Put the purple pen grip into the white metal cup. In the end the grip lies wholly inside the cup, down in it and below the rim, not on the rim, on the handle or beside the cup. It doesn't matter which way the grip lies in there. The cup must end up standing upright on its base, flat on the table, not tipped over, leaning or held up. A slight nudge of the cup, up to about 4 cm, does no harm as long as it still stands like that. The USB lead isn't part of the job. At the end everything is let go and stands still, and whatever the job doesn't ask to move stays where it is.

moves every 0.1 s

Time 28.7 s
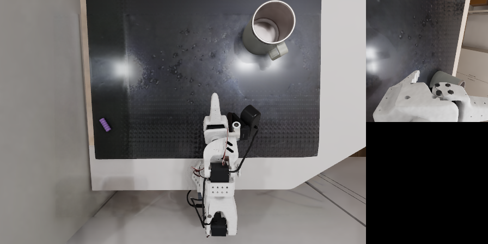C597 R507619253497566575509575434115

R488500506497500508492
R478501512494502517492
R470502512491500517486
R466503510490498515490
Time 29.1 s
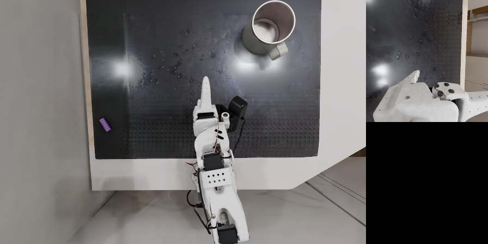C597 R499620256485570569498570429105

R477501507494499510494
R477502504493500509490
R469502504491501512491
R475501503494500509494
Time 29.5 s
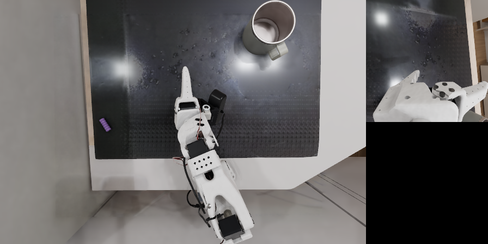C597 R486621257471575559489559420091

R475502500492500508490
R469503499489502510491
R476502499492501507494
R476502497492501506490
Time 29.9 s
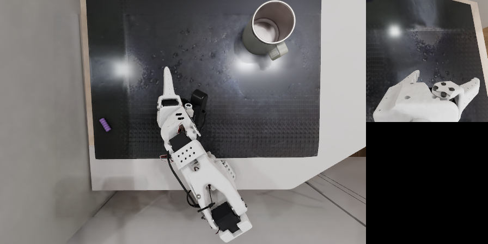C597 R475622256463579550484547413081

R469503494490503508491
R477504494492502505494
R478504492491502504490
R471504489488504505491
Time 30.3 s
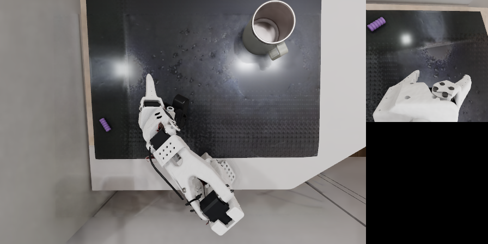C597 R464623253458582540478533408069

R478504491491503503494
R479505489491503502490
R474506485488505502491
R480504488491503501494
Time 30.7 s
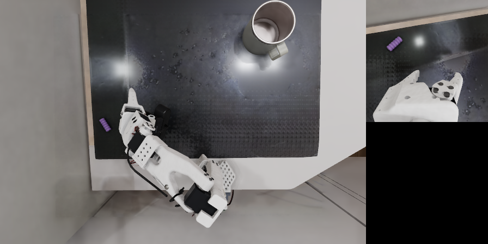C597 R454625247457585529475520405057

R481506487491504500491
R477507482488507501491
R484505487492505500494
R490504491493506499490
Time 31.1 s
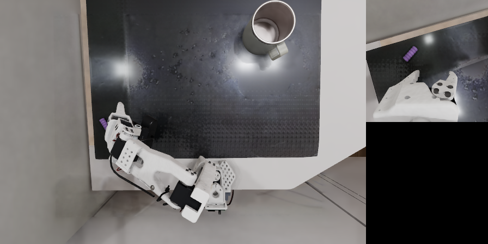C597 R447626241458588521469508405047

R489505490490511499491
R488506488490512498486
R490505490490512498491
R492505492491513497494
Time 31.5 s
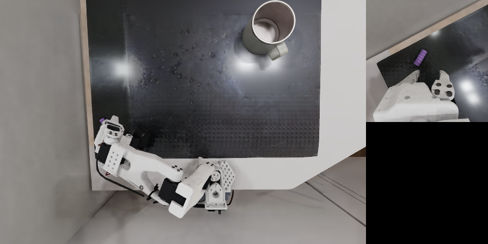C597 R443628236464592515455497411033

R493505493491514497500
R496504496495509498500
R497503497495509498500
R497503497494513497500
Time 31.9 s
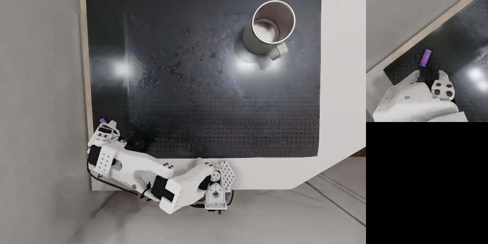C597 R441629233469594511443491419032

R498503497495509498500
R498504498495511497500
R497504497494514496500
R497503498496509498500
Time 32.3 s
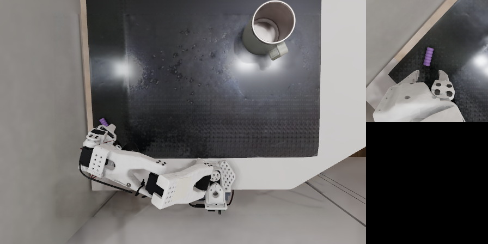C597 R439630232474596509432489428032

R499503498496511498500
R499504498494516496500
R498503499497510498500
R499502501499504500500
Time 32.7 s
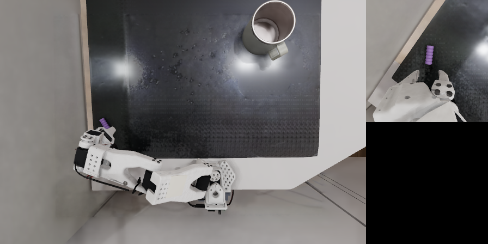C597 R439631230479597507423488437032

R501501502
R501501502
R501502502
R500501502
hold
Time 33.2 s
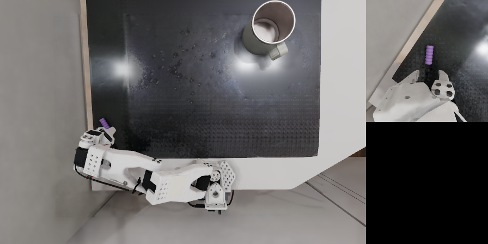C597 R439631230479597507422488438032

hold
R499507504500501501500
R497510507501502502500
R499509506
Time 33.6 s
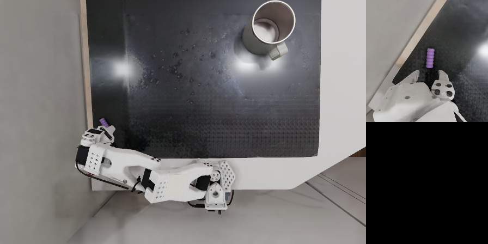C597 R438633231477597508422487439032

R499508506500502500500
R498507505500502502500
R497506505501502503500
R499505504
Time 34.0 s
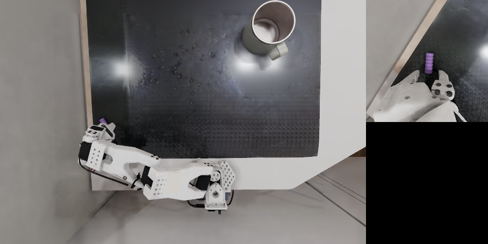C597 R437635233475596509421485440032

R500506504500502500490
R499506505500502501490
R499505505500502501493
R499503504500501501476
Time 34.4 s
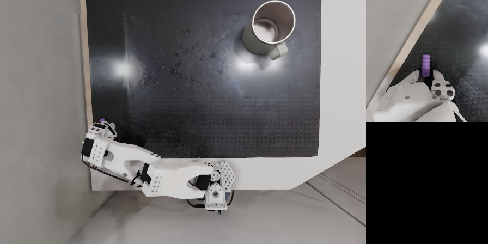C597 R437638234475596509420485441017

R499500502500501501477
R499499501500501501489
R499499502500500501491
R499499502500500501491
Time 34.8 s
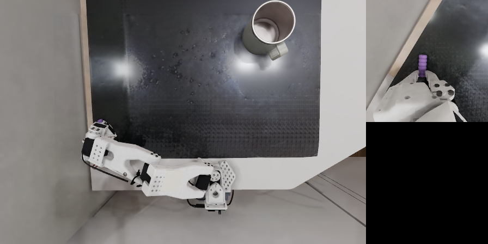C597 R437638234475596509420485442009

R499499501500500501491
hold
hold
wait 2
R502487506502497500492
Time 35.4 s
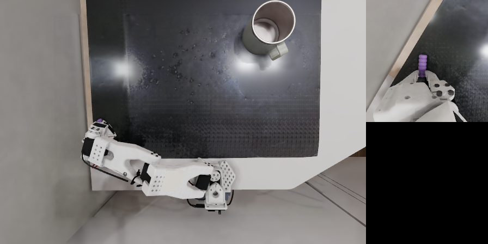C597 R437638235475596509420485442009

R504475513503494500491
R508466526506492500492
R511464536508490501492
R514471536508492501492
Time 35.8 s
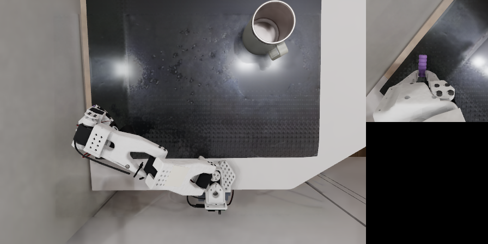C597 R440625246473595515428490431009

R514480531508494501492
R515485529508495500492
R509488517505497501492
R512491517504497499492
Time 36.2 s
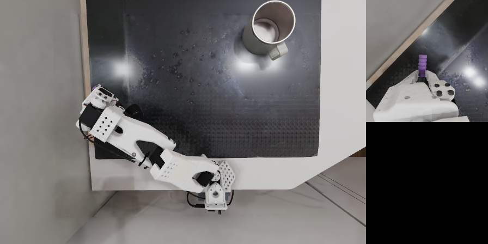C597 R444620256470593522433496426009

R517489523507495499492
R521488529509496499492
R513492517505497499492
R514493516505497499492
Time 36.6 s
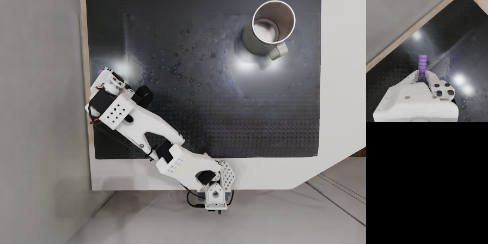C597 R450616266469591529438504422009

R520491521508495498492
R525491526509496497492
R515494515505498498492
R516495514504498497492
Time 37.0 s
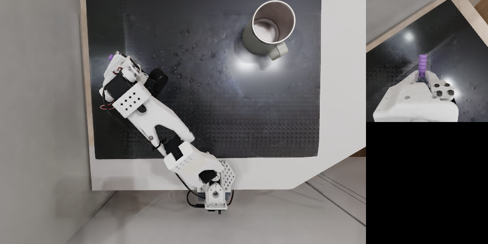C597 R458613274470588536443514419009

R522494519507495495492
R529492523508496495492
R517496513505498497492
R518496512505498497492
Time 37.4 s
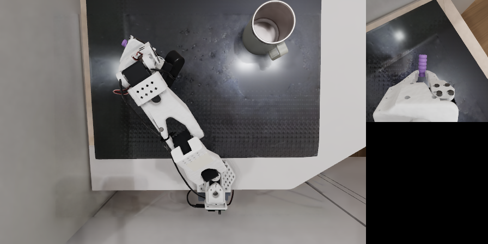C597 R466611281474587543448525418009

R525495515506496494492
R532494519507497493492
R519497511504498496492
R520496510504498495492
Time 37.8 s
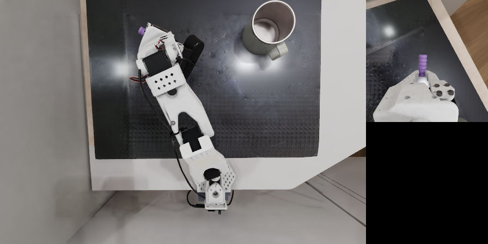C597 R476609287478585548455535418009

R527495512506496492492
R534495515507497492492
R520497509504499495492
R521498506502499495492
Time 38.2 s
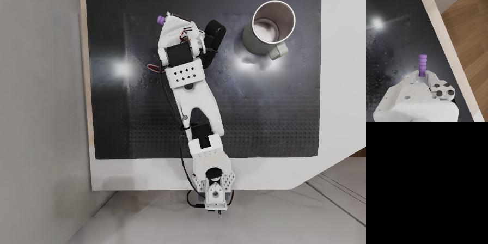C597 R486608292484582555462546420009

R529498508504496491492
R537497509505497490492
R522498505503499494492
R522498503502499494492
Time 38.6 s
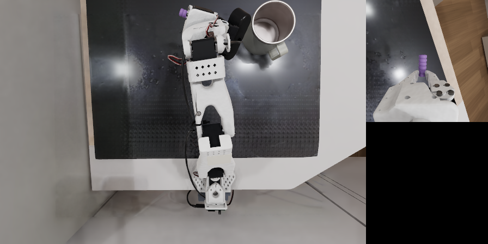C597 R497607296491581559471554421009

R530498505503497490492
R537497505503498489492
R522499503502499494492
R522499501501498492492
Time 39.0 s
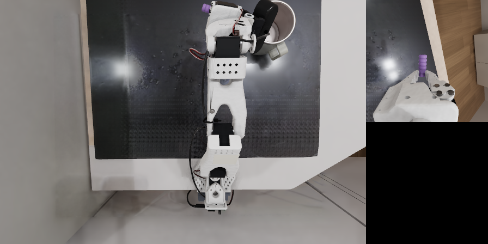C597 R509606298498578562481561423009

R530499501501494487492
R527500500501497490492
R522499500501495490492
R522501499499491486492
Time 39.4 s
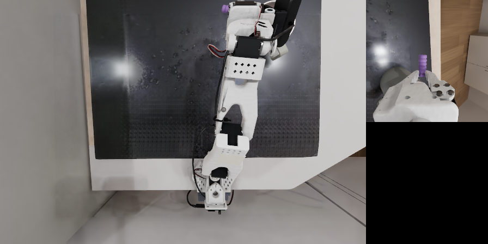C597 R519606298506577563500563423009

R523500498499490486492
R519499498499490486492
R515499499499489486492
R513499499499488486492
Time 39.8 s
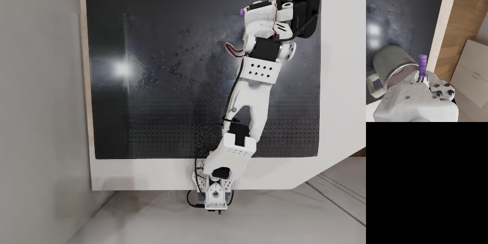C597 R526606297512576564526560424009

R512500498498488486492
R511500498498488486492
R509500498497488487492
R509501498497488487492
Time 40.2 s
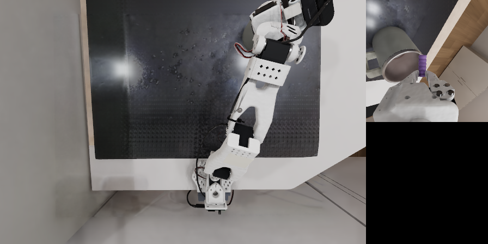C597 R531605297515574565551550430009

R508500498497487486492
R507502498496487487492
R506500499497487487492
R505501499497487487492
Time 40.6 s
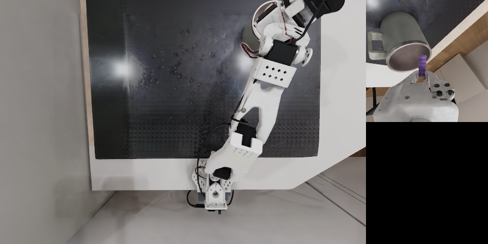C597 R533606297517574565573535441009

R504500499497487487492
R504500499497487487492
R503501499496487487492
R503501499496486487492
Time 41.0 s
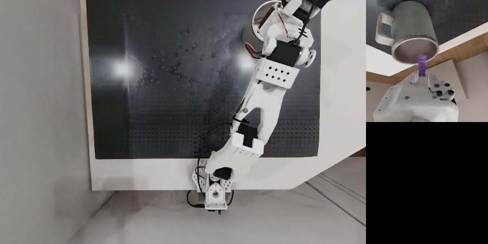C597 R535605296519573566589516457009

R503500499496486487492
R503501499496486487492
R501501499498492493492
hold
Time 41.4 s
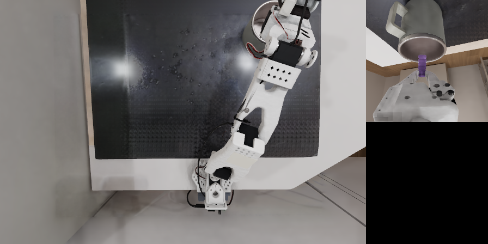C597 R535606296520573566595502470009

hold
hold
hold
hold
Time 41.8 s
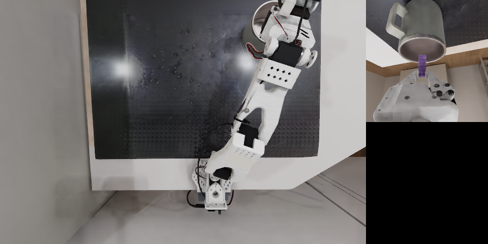C597 R535606296520573566595502470009

R501508501499500500492
R501517502497500501492
R501523501495500502492
R501522501495500502492
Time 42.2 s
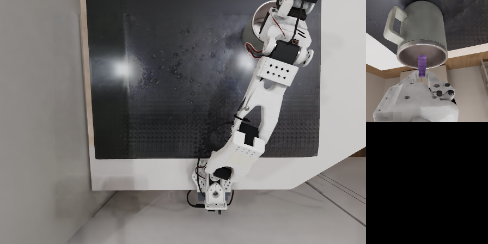C597 R536611297519575564595502469009

R500517500496500501492
R500512501
R501512500498500501492
R500511500497500501492
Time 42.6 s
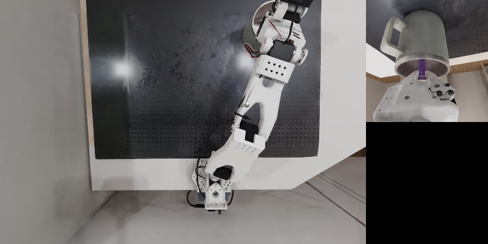C597 R536617297518577561595502469009

R500508500
R500507500
R500507501498500500492
R500509500
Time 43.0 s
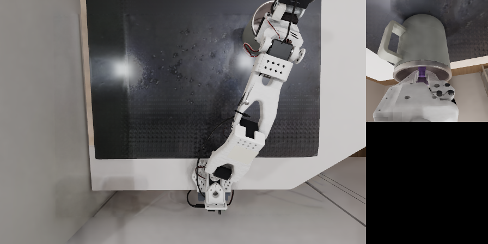C597 R536620298518578560595502469009

R500510500497500501492
R500506500
R500504499
hold
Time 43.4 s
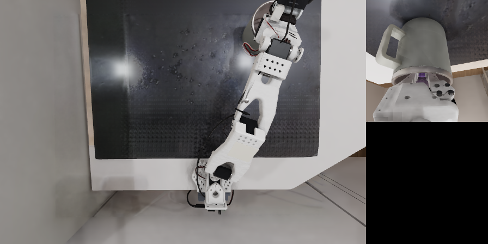C597 R536621298518579559595502469009

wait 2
R499501499499500500514
R500500498499500500514
R500488498502500499511
R499476497504500499500
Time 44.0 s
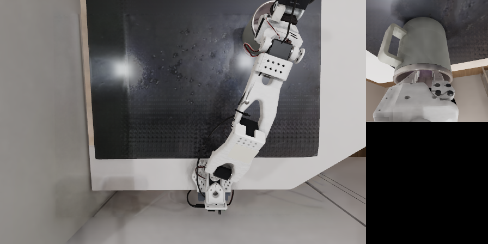C597 R536619297518578560595502469021

R499463497507500497500
R498457496508499497500
R500460488505501498510
R504464481503503499510
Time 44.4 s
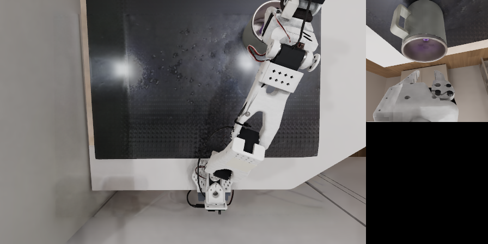C597 R536603294521572566595502468027

R506468477502505500507
R506473475500505500500
R503485485
R502495496
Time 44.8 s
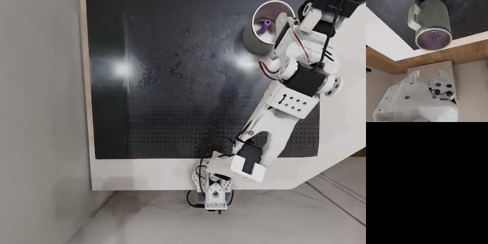C597 R538593286524572565593502464031

hold
hold
hold
hold
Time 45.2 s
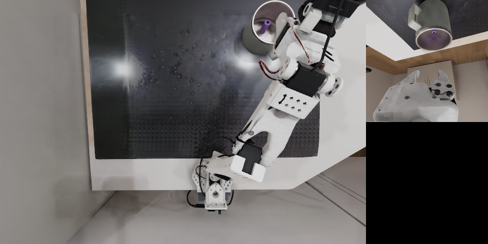C597 R539593286524572565593502463031

hold
hold
hold
hold
